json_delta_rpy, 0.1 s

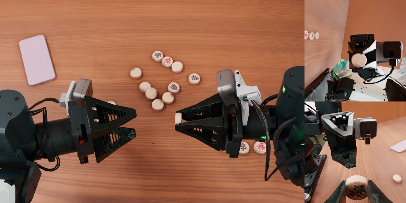R 218 -28 178, 6 99 -9, 97 -8 -23, 23. L 212 65 178, 25 -96 -9, 15 -5 99, 57. Camera -7 20 707, 44 1 -90, 1 -100 0

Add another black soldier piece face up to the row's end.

{"right": {"position": {"x": 1.2, "y": -5.1, "z": -11.2}, "rotation": {"roll": -4.2, "pitch": 4.6, "yaw": -3.5}, "grip": 0.00}, "left": {"position": {"x": 4.8, "y": 10.5, "z": -7.4}, "rotation": {"roll": 3.9, "pitch": 3.0, "yaw": 3.9}, "grip": 0.64}}
